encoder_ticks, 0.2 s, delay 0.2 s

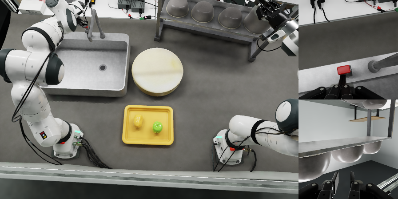R joints -16 -21 -1 -135 111 123 59, 607 -522 556, 81 58 7, -59 81 1, 26. L joints -52 19 50 -115 -30 149 26, 690 470 243, 41 -8 -91, -17 -98 0, 1. Camera -190 7 1220, 35 0 -94, 4 -100 1
1861,1812,2040,516,3312,3445,2716,26,1453,2260,2622,737,1702,3742,2349,1

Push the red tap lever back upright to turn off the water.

1860,1758,2039,471,3304,3446,2727,81,1345,2199,2742,715,1840,3644,2201,54
